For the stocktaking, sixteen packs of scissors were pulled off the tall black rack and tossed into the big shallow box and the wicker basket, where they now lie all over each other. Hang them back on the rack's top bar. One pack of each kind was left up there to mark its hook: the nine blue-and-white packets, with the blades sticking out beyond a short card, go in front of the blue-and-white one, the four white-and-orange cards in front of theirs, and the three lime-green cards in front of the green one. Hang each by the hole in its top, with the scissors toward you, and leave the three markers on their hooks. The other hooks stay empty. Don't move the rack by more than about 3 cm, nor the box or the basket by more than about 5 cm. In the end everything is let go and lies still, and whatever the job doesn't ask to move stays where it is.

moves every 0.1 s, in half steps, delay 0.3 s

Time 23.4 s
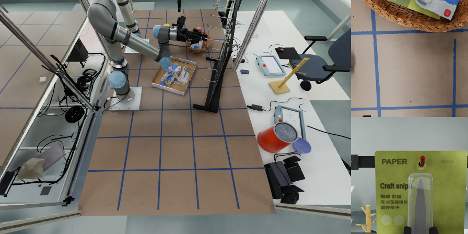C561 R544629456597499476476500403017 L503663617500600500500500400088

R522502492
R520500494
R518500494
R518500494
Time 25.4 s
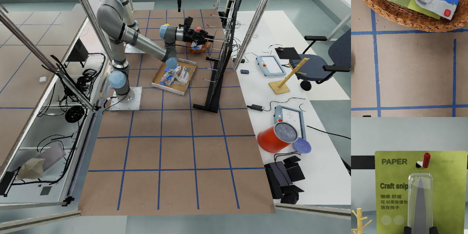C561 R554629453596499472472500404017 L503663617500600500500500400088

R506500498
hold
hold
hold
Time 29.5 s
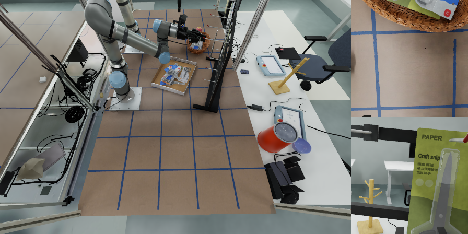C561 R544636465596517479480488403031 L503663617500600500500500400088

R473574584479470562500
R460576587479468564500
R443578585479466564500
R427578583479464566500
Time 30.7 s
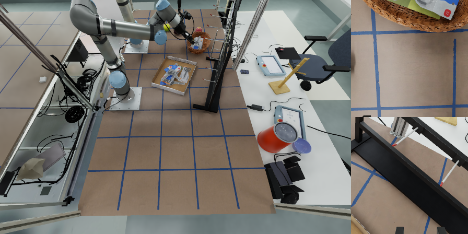C561 R523662493561580499538470413031 L503663617500600500500500400088

R352522527491472552500
R360516520491474548500
R370510516493478542500
R384506512493480538500
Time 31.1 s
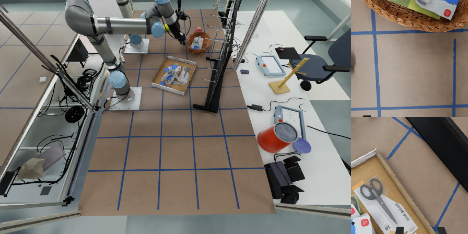C561 R505667498539592501556477420031 L503663617500600500500500400088

R400502508495484532500
R420500505496488524500
R442498503498490518500
R462498503498494510500
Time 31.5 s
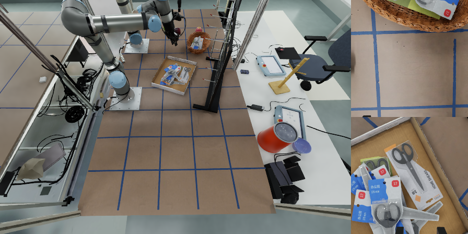C561 R490668500522597501566485427031 L503663617500600500500500400088

R478498502500496506500
R488498502
R494498500
hold
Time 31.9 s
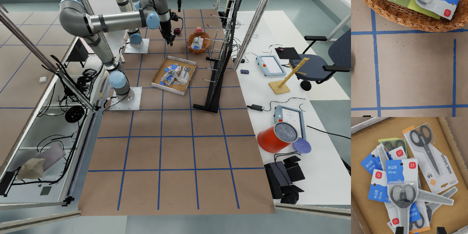C561 R484668500516599500570489429031 L503663617500600500500500400088

hold
hold
hold
hold
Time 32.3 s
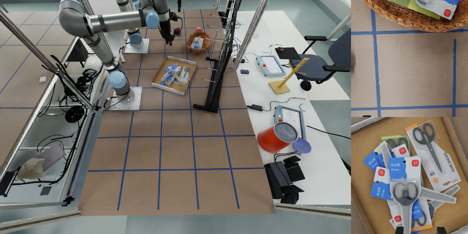C561 R483668500515599501570490430031 L503663617500600500500500400088

R506516502
R520556510498500502500
R536614517496500504500
R546680523494498506500
R546738525494498508500
R532700519494498506500
R520726516494498508500
R502734508494498508500
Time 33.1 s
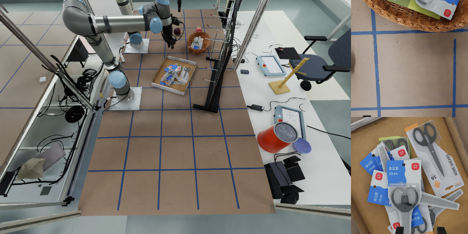C561 R487682502513599500571490430031 L503663617500600500500500400088

R488744502494498508500
R476728498494498508500
R472682496496498506500
R476622496496498504500
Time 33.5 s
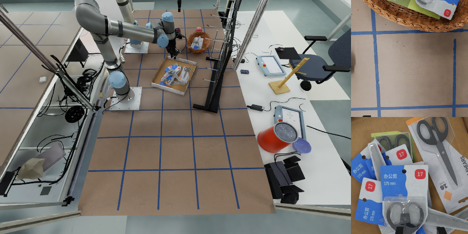C561 R490710504510599498572491431031 L503663617500600500500500400088

R482574496
R490540498
R494520498
R496510500
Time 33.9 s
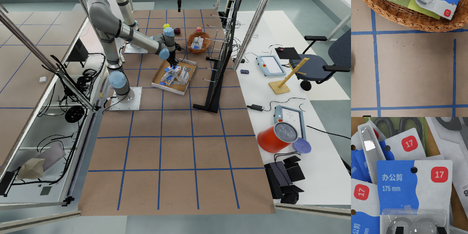C561 R487730503508600496572491431031 L503663617500600500500500400088

R496506500
R498504500
hold
hold
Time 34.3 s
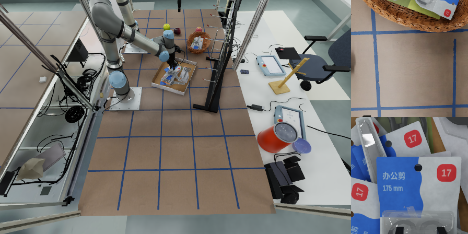C561 R487732503508600496572491432031 L503663617500600500500500400088

hold
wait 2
R500504500502500498540
R500510500502500496540
R502514500504500496540
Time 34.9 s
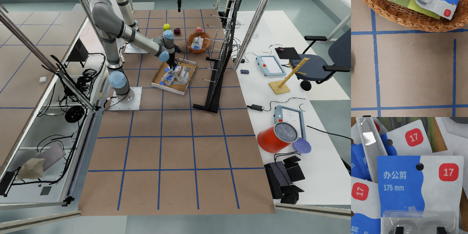C561 R487733503508600495573491432031 L503663617500600500500500400088

R502516500504500494540
R502518498502500496540
R502518498502500496533
R502516498502500496519
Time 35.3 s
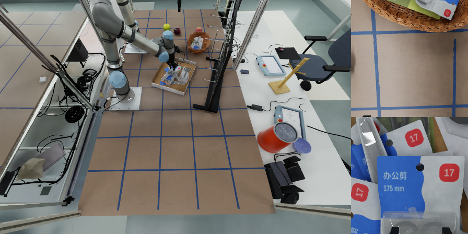C561 R487734503509600496573491432054 L503663617500600500500500400088

R502516498502500496517
R500514498502500496512
R500512500
R500510500
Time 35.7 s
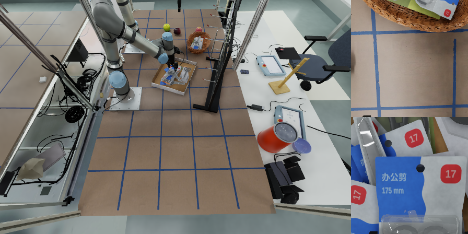C561 R487736503511599497572490432084 L503663617500600500500500400088

R500510500
R502510500
R502508500
R502508500
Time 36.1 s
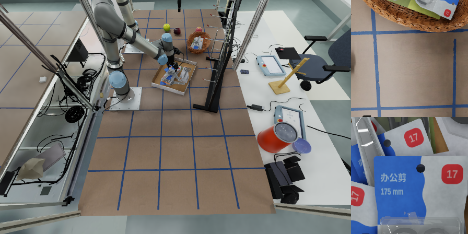C561 R487737503512599497572489432088 L503663617500600500500500400088

R502508500
R502508498
R500510498
R500510498
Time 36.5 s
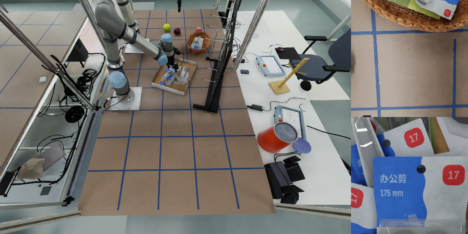C561 R487738503512599498572489432088 L503663617500600500500500400088

R500510500
R502508500
R502506500
R502504500
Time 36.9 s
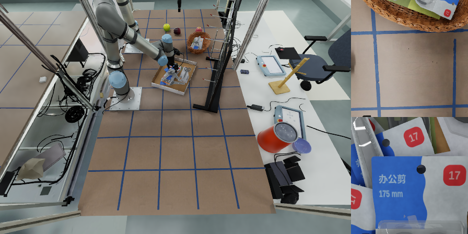C561 R487739503512599498572489432088 L503663617500600500500500400088

hold
hold
hold
hold
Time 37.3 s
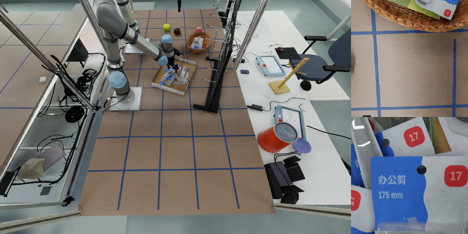C561 R487740503512599498572489432088 L503663617500600500500500400088

R500500500500500500460
R500500500500500500460
R500500500500500500460
R500498500
R500490500500500500460
R498480500500500500460
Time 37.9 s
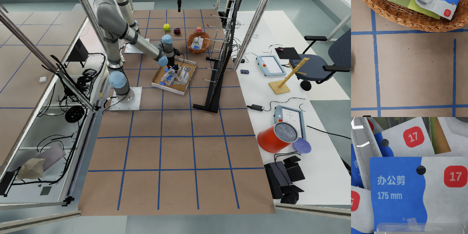C561 R487740503512599498572489432082 L503663617500600500500500400088

R498460500500500500460
R500444500
R500430500
R500424500
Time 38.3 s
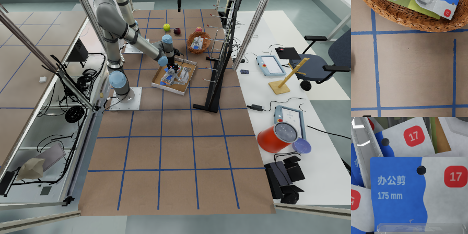C561 R487739503512599498572490432082 L503663617500600500500500400088

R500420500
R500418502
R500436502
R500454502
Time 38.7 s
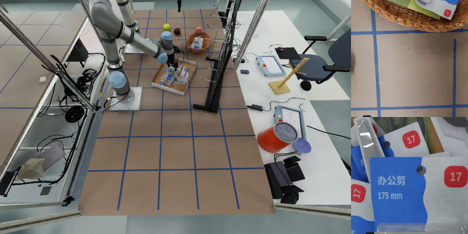C561 R487731503512599498572490432082 L503663617500600500500500400088

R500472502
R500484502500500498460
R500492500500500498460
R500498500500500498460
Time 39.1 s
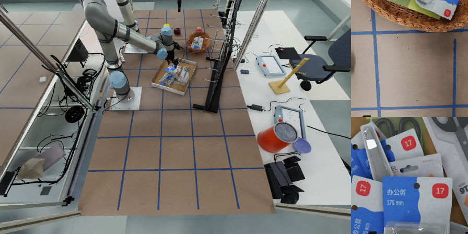C561 R487724503512599498572490432073 L503663617500600500500500400088

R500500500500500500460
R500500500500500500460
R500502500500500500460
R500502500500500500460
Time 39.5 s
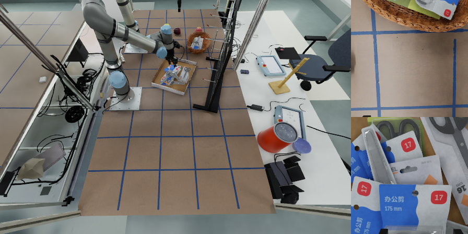C561 R487722503513599498572489432055 L503663617500600500500500400088

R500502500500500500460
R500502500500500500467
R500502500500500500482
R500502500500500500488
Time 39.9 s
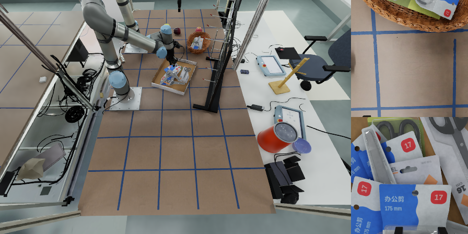C561 R487722503513599498572489432018 L503663617500600500500500400088

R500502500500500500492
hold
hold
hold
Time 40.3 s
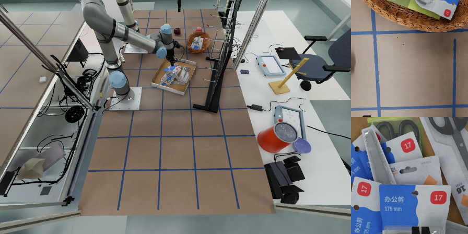C561 R487722503513599498572489432000 L503663617500600500500500400088

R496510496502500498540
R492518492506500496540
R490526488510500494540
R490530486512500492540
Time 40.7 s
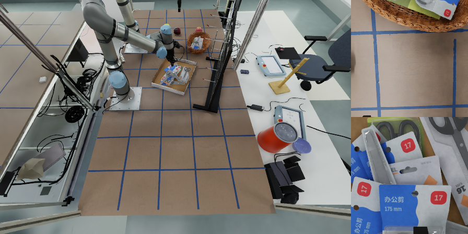C561 R487722503513599498572489432000 L503663617500600500500500400088

R492522490510500492540
R492522490510500492540
R492520490508500492540
R492520490508500492540
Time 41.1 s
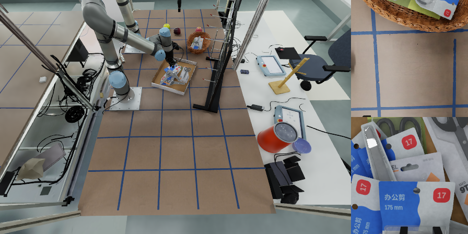C561 R486726502515599501572490431038 L503663617500600500500500400088

R492520490508500492540
R494518492508500494531
R494518492508500494517
R496516492506500494508
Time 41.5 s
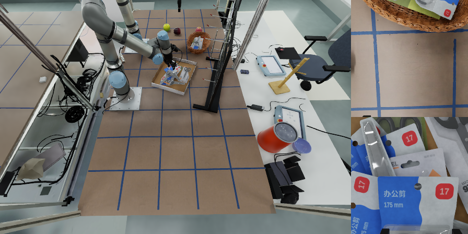C561 R485728501519598505572490431071 L503663617500600500500500400088

R496514494506500494505
R496512494506500494500
R496512494506498496500
R496512494504498496500
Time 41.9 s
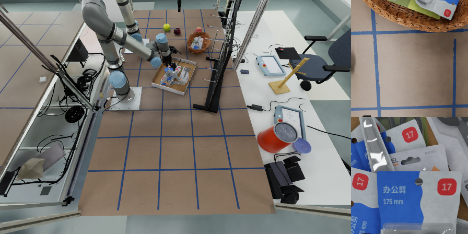C561 R484731500521597507571490431088 L503663617500600500500500400088

R496510494
R496510496504500498500
R498508496
R498508498504500498500
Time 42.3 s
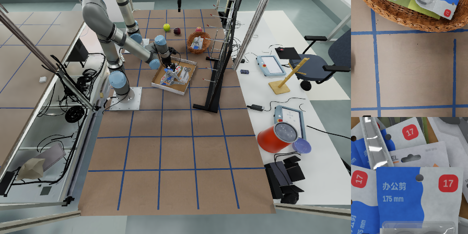C561 R483732499523597509571490431088 L503663617500600500500500400088

R498506498
R498506498
R498506496502500498500
R498506496504500498500
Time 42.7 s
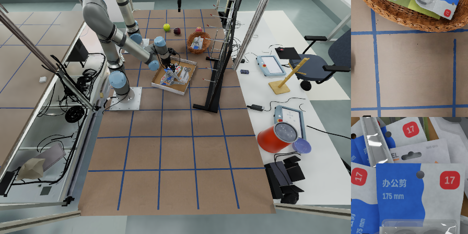C561 R483733499524597511571490431088 L503663617500600500500500400088

R498506496
R500506496504500496500
R500506498
R500506498
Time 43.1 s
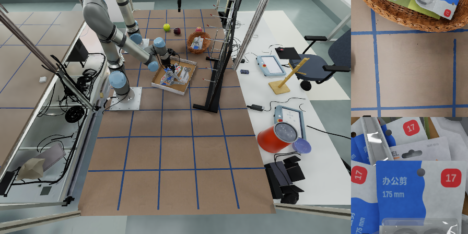C561 R482734498524596512571490431088 L503663617500600500500500400088

R498506498
R498506498
R498504498
hold
